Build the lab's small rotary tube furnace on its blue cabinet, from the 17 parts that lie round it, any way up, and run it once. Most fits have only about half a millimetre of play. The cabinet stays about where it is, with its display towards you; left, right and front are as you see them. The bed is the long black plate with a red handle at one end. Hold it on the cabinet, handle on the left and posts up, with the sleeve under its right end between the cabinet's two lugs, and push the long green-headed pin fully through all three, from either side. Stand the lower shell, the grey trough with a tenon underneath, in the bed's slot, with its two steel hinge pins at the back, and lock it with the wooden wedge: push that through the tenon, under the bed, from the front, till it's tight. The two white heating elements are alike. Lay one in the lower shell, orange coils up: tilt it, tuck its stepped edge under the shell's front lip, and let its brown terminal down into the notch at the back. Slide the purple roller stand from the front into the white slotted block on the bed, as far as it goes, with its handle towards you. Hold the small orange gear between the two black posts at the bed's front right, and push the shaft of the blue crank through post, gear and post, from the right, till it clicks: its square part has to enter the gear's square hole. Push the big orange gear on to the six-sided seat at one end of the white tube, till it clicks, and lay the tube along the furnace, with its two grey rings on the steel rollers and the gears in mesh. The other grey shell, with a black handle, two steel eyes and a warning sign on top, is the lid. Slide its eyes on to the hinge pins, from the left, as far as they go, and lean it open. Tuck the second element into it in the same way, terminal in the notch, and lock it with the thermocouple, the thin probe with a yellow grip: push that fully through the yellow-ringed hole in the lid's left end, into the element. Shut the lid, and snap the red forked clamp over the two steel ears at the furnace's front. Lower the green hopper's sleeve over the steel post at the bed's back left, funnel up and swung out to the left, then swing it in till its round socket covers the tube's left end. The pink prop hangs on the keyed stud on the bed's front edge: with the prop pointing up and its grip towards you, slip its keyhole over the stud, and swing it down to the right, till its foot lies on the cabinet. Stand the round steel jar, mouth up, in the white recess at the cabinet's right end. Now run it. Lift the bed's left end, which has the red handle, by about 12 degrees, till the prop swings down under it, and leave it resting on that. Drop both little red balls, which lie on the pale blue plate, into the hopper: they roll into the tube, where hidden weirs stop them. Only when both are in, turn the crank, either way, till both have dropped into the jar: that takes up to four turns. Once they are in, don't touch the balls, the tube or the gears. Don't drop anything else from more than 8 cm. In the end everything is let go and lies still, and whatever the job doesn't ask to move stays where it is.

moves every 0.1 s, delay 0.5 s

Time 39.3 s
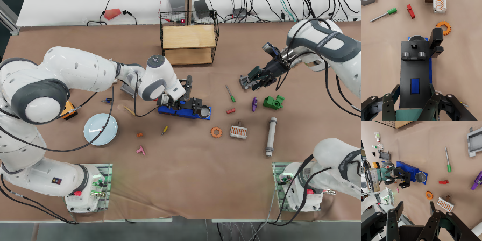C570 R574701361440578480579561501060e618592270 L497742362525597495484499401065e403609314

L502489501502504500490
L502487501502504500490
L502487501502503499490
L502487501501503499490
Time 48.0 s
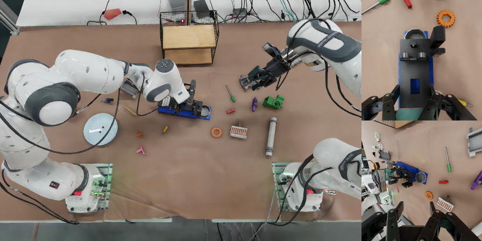C570 R574701361440578480579561501060e618592270 L498747362516599498481501402065e408611314

L499503501
L500503500
L501503499
L501503499
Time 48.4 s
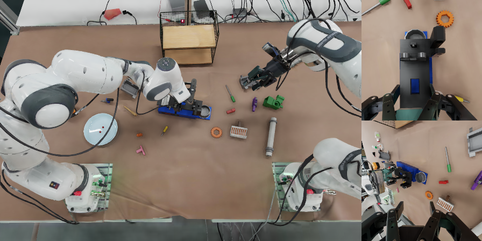C570 R574701361440578480579561501060e618592270 L497744362514599499481501402065e408610312

L501503499
L501503499
L501503499
L501502499
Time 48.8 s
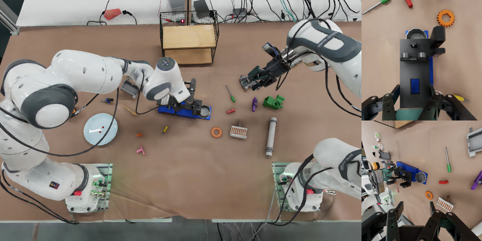C570 R574701361440578480579561501060e618592270 L497744362514599499481501402065e408610312

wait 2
L502499501
L502499501
L502500501
hold
L501501500
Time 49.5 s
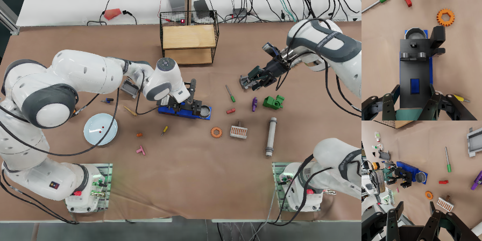C570 R574701361440578480579561501060e618592270 L497744362514599498481501402065e408610312

L501502500
L500502500
L500502500
L500502501
L500502501
L500502501
L500502501
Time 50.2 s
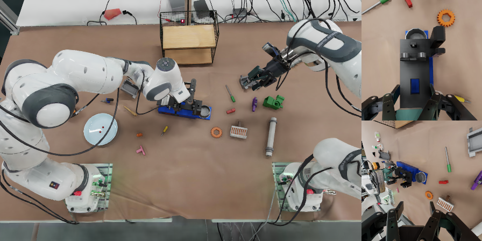C570 R574701361440578480579561501060e618592270 L497745362514599499481501402065e408610312

L500501502
L500501502
L500501502
L500501501
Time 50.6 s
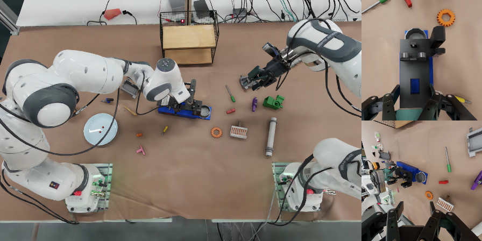C570 R574701361440578480579561501060e618592270 L497745362514599499481501402065e408611313

L500502501
L500502501
L499502500
L499502500
L499503500
L499503500
L499504501
L499504501
L499503501
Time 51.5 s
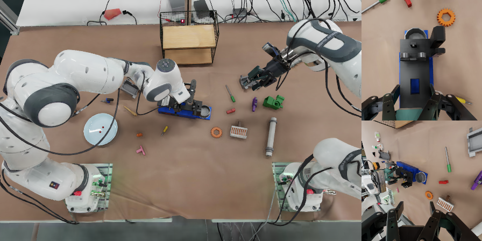C570 R574701361440578480579561501060e618592270 L497746362515599499481502402065e408611313

L499502501
L499502501
hold
hold
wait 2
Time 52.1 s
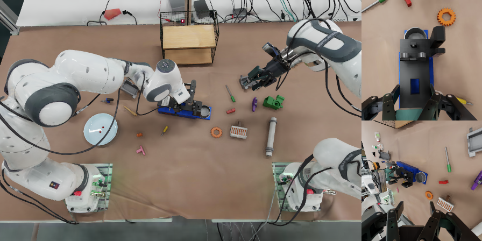C570 R574701361440578480579561501060e618592270 L497747362515599499481502402065e409611313

hold
hold
hold
L501500500
L500501500
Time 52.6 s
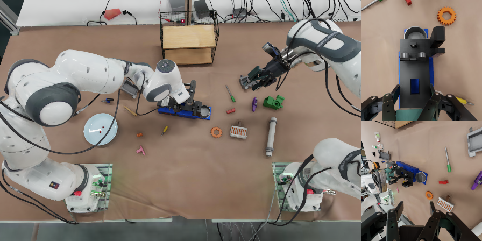C570 R574701361440578480579561501060e618592270 L497747362515599498481501402065e409612314

L500502499
L500503499
L500504499
L500504500
L500504500
L501504500
L501504500
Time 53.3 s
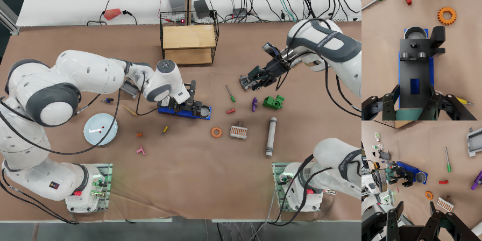C570 R574701361440578480579561501060e618592270 L497747362514599499481501402065e409612314

L501504500
L501504500
L501504500
L502505499
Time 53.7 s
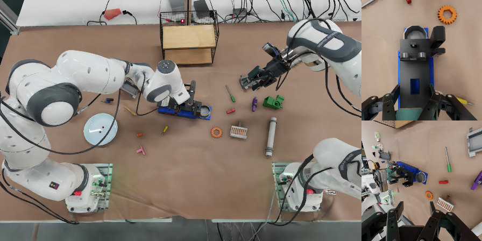C570 R574701361440578480579561501060e618592270 L497748362514599499481501402065e409612314

L502505499
L502506499
L501507499
L501507500
